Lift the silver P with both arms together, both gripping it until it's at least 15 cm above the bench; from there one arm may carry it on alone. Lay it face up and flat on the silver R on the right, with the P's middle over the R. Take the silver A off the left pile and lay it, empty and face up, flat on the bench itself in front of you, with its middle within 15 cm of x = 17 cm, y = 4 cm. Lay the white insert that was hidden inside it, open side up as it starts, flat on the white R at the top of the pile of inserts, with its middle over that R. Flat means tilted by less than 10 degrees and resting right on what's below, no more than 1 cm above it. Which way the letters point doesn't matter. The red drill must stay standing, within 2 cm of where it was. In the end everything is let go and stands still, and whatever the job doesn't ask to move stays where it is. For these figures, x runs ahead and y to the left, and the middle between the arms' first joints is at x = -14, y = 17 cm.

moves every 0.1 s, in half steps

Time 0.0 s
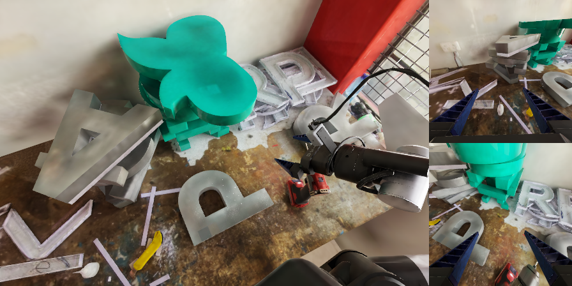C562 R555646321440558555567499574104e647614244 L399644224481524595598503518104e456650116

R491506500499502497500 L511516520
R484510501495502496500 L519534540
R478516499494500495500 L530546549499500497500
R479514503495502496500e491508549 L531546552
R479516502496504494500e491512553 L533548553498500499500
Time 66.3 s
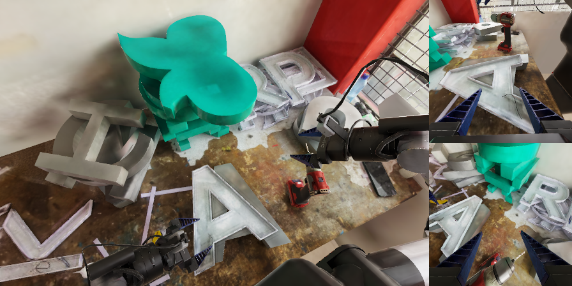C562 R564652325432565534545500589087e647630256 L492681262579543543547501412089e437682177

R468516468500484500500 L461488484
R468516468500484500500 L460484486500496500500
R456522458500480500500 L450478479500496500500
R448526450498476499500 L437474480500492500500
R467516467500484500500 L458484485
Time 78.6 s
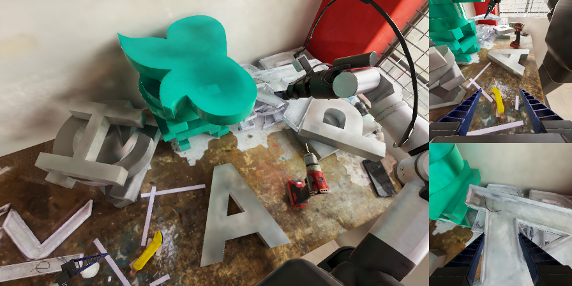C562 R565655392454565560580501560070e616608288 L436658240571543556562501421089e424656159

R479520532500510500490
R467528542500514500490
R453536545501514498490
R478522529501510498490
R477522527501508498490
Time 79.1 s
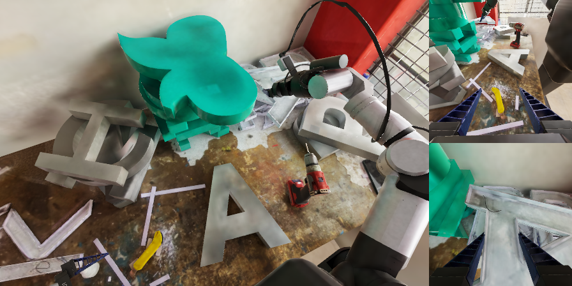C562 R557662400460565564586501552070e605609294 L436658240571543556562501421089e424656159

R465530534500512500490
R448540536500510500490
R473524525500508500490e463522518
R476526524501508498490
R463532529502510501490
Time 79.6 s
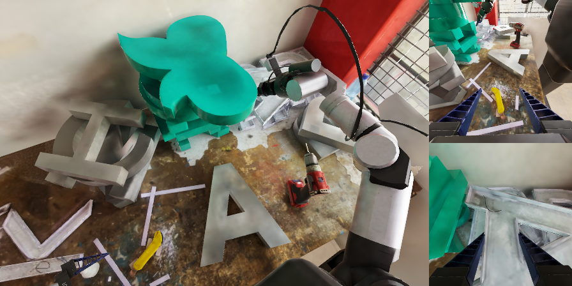C562 R549669407466566567589501545070e595613299 L436658240571543556562501421089e424656159

R450542528500508500490
R477526522500506500490
R487526514
R491532511502504501490
R488536508
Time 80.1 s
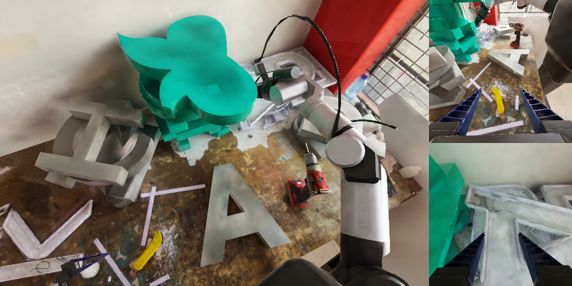C562 R540679411468565569591501541070e584620303 L436658240571543556562501421089e424656159

R492528507501502498490
R495522506
R496516505
R503514503
R501510503
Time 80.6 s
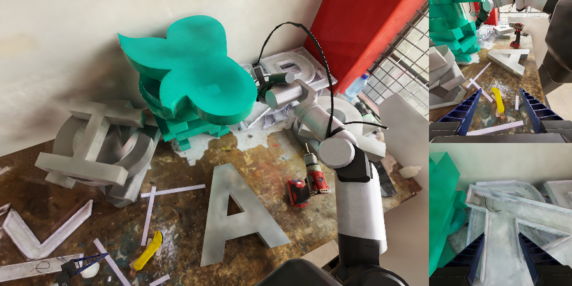C562 R540684412469566569592501540070e581624303 L436658240571543556562501421089e424656159

R499510502
R497512501
R497512501
R499508502
R500504500
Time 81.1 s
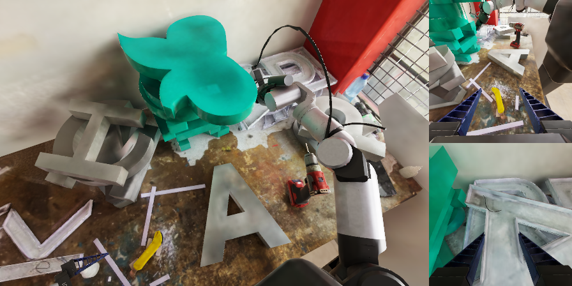C562 R539686412469565569592501540070e581625303 L436658240571543556562501421089e424656159

hold
hold
hold
R502500501500502500521
R502500501500502500521
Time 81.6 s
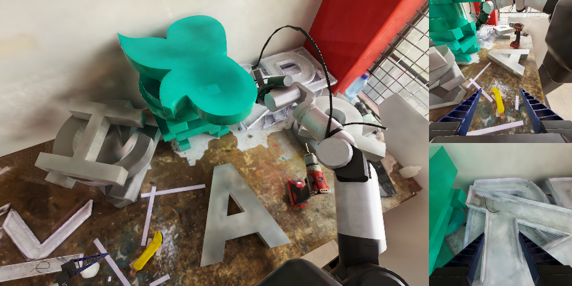C562 R539686412470565569592501540072e581625303 L436658240571543556562501421089e424656159

R500500500500500500518
hold
hold
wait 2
R501480498
R502454496
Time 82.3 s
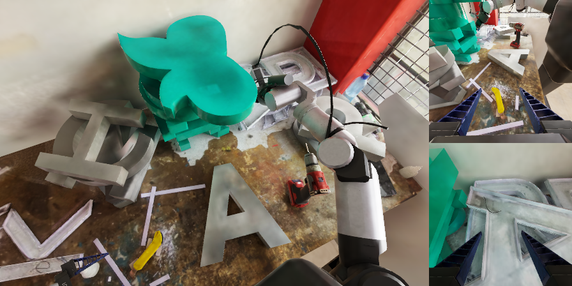C562 R540683412469565569592501539090e583622303 L436658240571543556562501421089e424656159

R513426482
R525416465
R534422445
R537432433
R541438429
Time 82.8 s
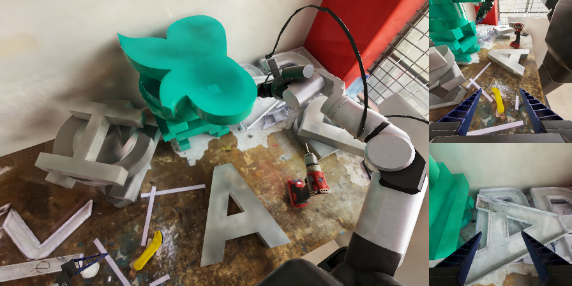C562 R548664400470565570592501539090e598606296 L436658240571543556562501421089e424656159

R539438430
R531448442
R525458454
R511480476
R502494492
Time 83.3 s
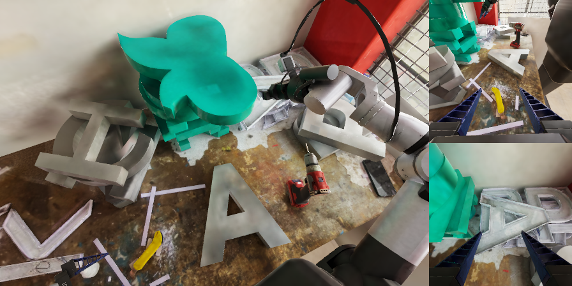C562 R555654389469565569592501540090e611601288 L436658240571543556562501421089e424656159

hold
hold
hold
hold
hold
